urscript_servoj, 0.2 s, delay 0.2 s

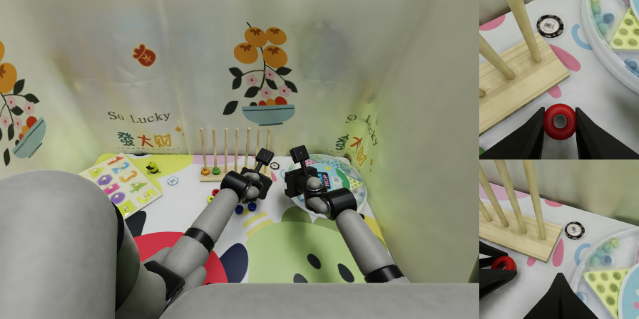R joints 13 16 -13 -112 3 34 -9, 567 -99 85, 78 32 -53, 38 -93 0, 0. L joints -1 5 -27 -90 -3 42 -10, 572 -20 41, 59 -40 -70, -56 -83 0, 26. Torso joints 690. Base. Camera 67 60 667, 70 0 -71, 0 -100 1
servoj([0.2212, 0.2860, -0.2260, -1.9475, 0.0525, 0.5955, -0.1588]) # right
rq_move(255) # right
servoj([-0.0201, 0.0843, -0.4691, -1.5662, -0.0457, 0.7250, -0.1667]) # left
rq_move(181) # left
set_torso([0.690])
set_base([0.000, 0.000, 0.0000])

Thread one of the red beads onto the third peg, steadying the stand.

servoj([-0.0214, 0.1017, -0.4752, -1.6262, -0.0284, 0.7717, -0.1574]) # left
rq_move(195) # left
set_base([0.000, 0.000, -0.0002])
